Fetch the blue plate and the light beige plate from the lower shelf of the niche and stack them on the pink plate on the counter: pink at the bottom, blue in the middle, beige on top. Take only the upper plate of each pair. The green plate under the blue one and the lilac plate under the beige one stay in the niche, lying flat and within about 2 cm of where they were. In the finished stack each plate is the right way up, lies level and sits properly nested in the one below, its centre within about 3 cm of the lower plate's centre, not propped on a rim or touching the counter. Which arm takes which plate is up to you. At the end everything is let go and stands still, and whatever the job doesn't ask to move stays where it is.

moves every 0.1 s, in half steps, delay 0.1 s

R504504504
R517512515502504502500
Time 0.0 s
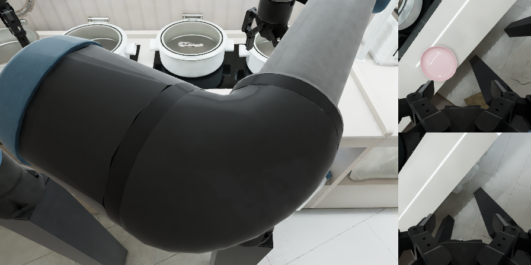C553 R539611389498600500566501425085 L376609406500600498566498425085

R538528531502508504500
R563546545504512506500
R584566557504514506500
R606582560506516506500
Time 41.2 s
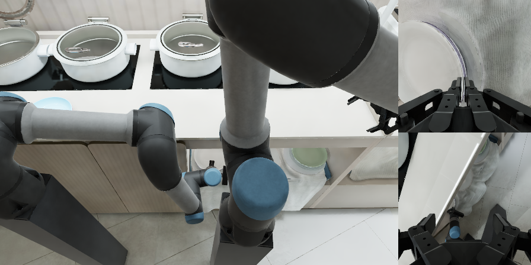C553 R612646369482594530548534420085 L512809412500584554491554416005

L505448486
L508478495
L508492499
L508492499
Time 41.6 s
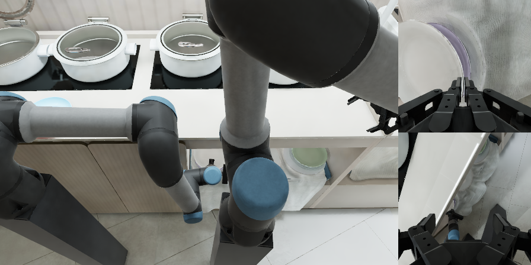C553 R612646369482594530548534420085 L512803410501584554492554416005

L506492498
L506492498
L506494500
L506496500
L506496500
L504496500
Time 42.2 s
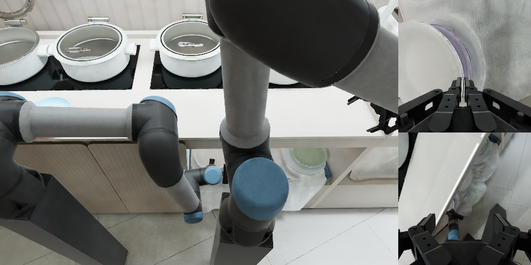C553 R612646369482594530548534420085 L512803410501584554492554416005

L502496500
L502496500
L502496500
L504496500
L504496500
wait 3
L502492494500502500496
L506478478496508502496
L510454455490516503496
L511430431486526505496
L509408410482534505496
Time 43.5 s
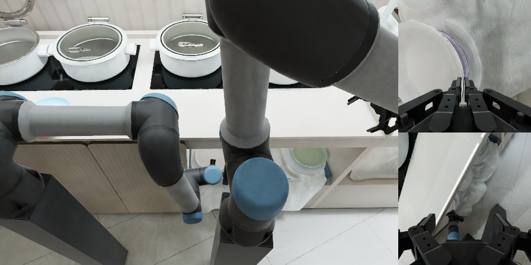C553 R612646369482594530548534420085 L513798406503586551486551415005

L500390394480540504496
L489374381478544504496
L474362372478548504496
L458358370478552504496
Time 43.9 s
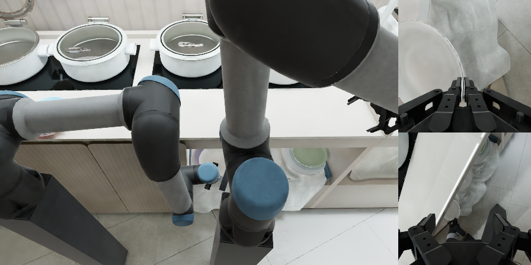C553 R612646369482594530548534420085 L512775384512593536460538417005

L444354371478552504496
L431360380480552502496
L424368390480548500496
L423384406482544501496
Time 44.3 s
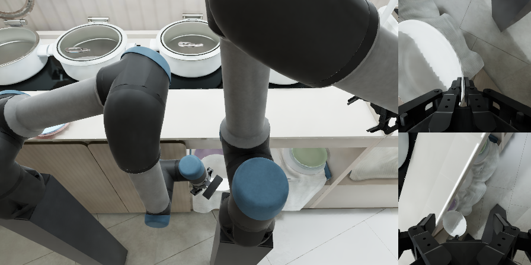C553 R612646369482594530548534420085 L500750362519596518434526430005

L428402422486536501496
L442426443490528499496
L461454465494518500496
L483480485496508500496
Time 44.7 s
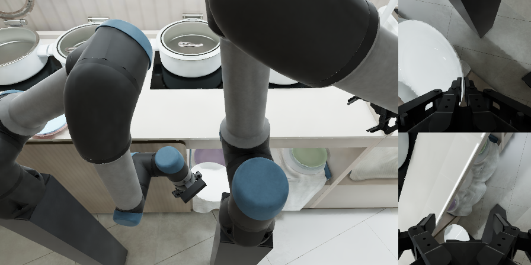C553 R612646369482594530548534420085 L489735350522597507422522441005

L494496496
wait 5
L498492498502498500496
L501464492506496500496
L503426484514492501496
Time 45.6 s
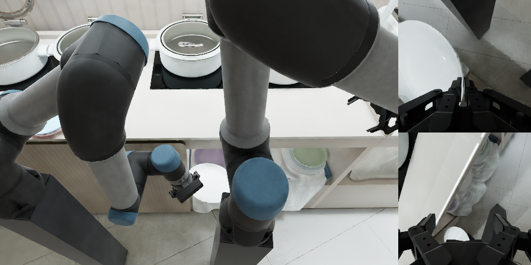C553 R612646369482594530548534420085 L489733349521597508422522441005

L502386478520488502496
L496358476524484500496
L484340477528484496496
L473334480529484490496
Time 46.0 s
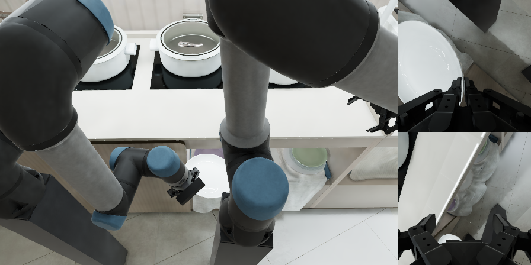C553 R612646369482594530548534420085 L488710346520595523427530439005

L463340485529486486496
L460354493527488484496
L460376499523490486496
L468404502519492487496
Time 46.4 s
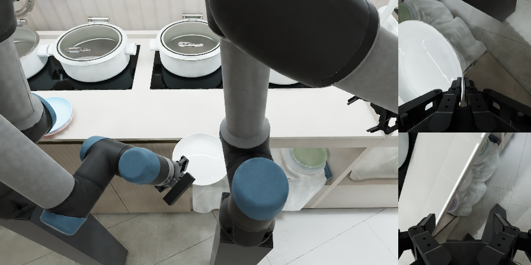C553 R612646369482594530548534420085 L481684344525588541435547440005

L478440500511496491496
L490474501506498494496
L498494500
hold
